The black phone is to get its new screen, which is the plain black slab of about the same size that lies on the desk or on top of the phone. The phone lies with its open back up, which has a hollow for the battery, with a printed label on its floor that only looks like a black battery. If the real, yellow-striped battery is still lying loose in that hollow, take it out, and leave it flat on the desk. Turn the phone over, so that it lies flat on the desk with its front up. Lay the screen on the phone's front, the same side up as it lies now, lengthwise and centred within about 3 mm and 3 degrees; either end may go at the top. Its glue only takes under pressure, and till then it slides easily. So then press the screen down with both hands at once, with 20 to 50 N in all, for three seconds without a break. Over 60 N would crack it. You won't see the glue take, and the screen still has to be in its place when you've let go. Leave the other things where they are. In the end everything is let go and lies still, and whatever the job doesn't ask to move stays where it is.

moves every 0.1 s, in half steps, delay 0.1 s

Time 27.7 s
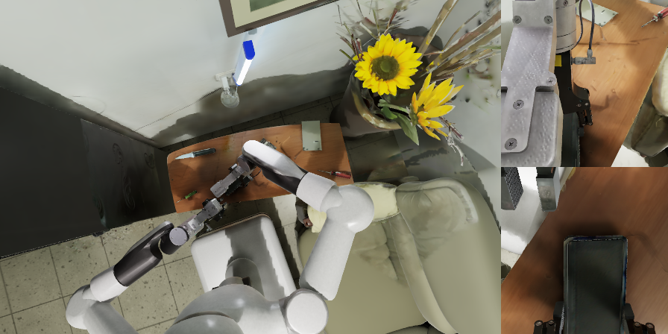C585 R479821269474594478435500576056e557725245 L468803247553572545565500424013e370758171

R500502500500500500514
R500500500500500500511
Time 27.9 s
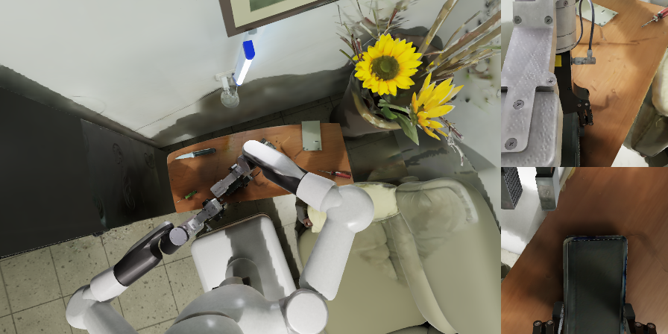C585 R479822269474594478435499576066e557726245 L468803247553572545565500424013e370758171

hold
hold
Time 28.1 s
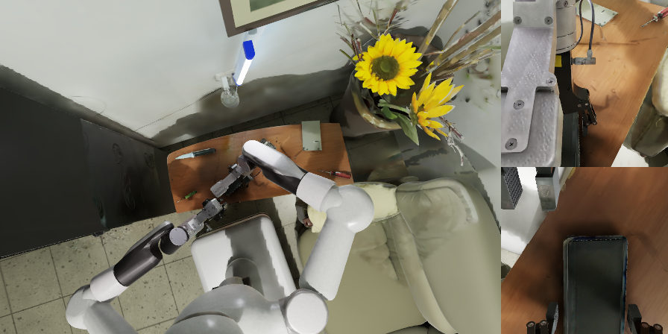C585 R479822269474594478435499576068e557726245 L468803247553572545565500424013e370758171

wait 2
R500494500
R500486500
R502470501499502502500 L496510505
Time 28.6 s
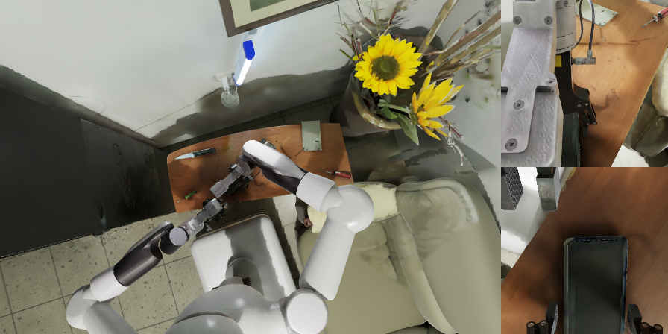C585 R479821268474594478435500576068e557725245 L468803247553572545565500424013e370758171

R502458504498504503500 L493518512
R512468514491514516500 L485542531
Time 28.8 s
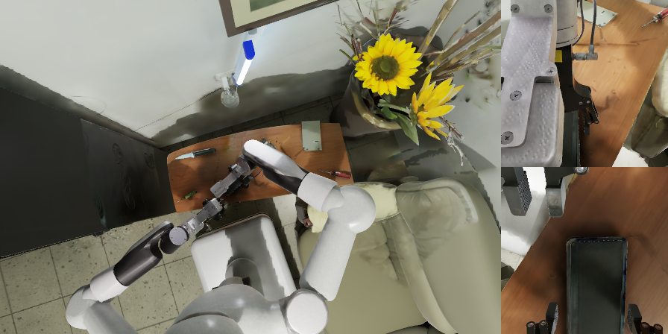C585 R479818268474594478435500576068e558724244 L468804248553572545565500424013e370757172

R523482519483524530500 L478560546500498500500
R543498529476534537460 L480552537
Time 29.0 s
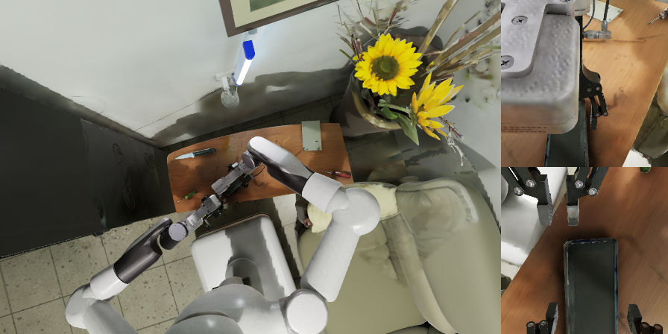C585 R480814270461589474441498581068e563725242 L465810253553572545565500424013e370757173

R548504530473538540460 L488534523
R541508525481530529460 L495516511
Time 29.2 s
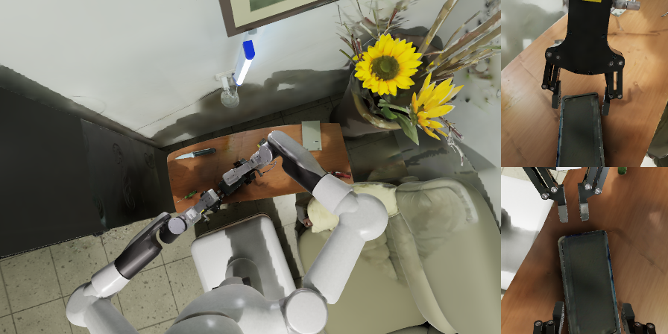C585 R483813272449581472450498586047e567727239 L464813255553572545565500424013e371757173

R529508514487520518474 L498506503
R511502505493510510486
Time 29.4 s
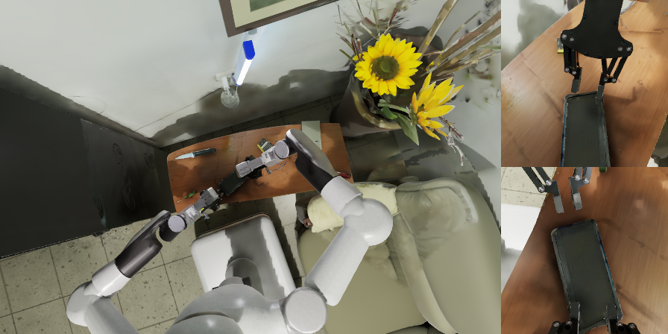C585 R486814275437573473459499591017e571730236 L464814256553572545565500424013e371757174

R508504503499504502495
hold
